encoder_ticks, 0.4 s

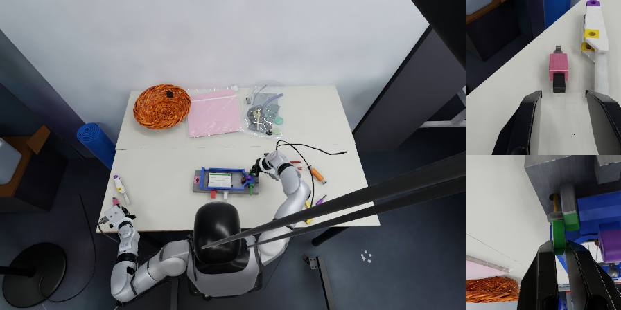R joints -106 -55 125 29 -96 -8 -41, 358 -127 81, 18 49 -85, -94 35 0, 7. L joints 28 61 14 -6 -74 -1 28, 214 441 58, 73 53 -42, 59 -81 0, 30. Camera -104 -33 1046, 49 -1 -87, -5 -100 -2
844,1425,3472,2376,958,1961,1581,7,2368,2739,2204,1980,1208,2034,2371,30

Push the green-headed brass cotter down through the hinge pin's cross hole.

853,1433,3473,2386,959,1959,1582,0,2368,2739,2204,1980,1208,2034,2371,31
